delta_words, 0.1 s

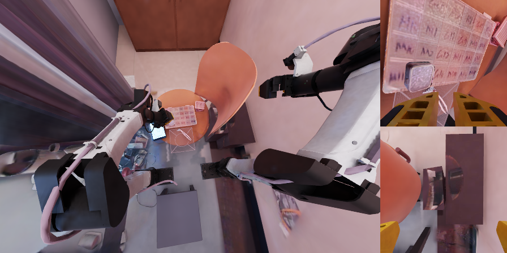R 335 319 253, -6 89 45, 99 1 12, 94. L -79 543 217, 53 81 26, 71 -59 38, 13. Camera 631, 5 95 31, 100 -6 0

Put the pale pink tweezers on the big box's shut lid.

R right 0 tipaway 0 open 1 L right 17 up 6 near 14 tipnear 9 ccw 15 tipleft 2 open 5
